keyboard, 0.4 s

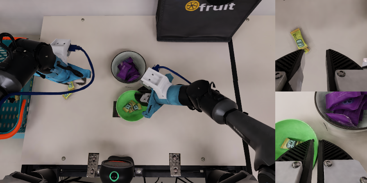R 3 653 177, -64 74 22, 49 17 85, 7. L -222 623 213, 5 100 8, 100 -4 -5, 32. Camera 847, -1 96 27, 100 1 0

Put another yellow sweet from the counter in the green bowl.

R> x7 L> a24 f7 w12 k2 q7 j1
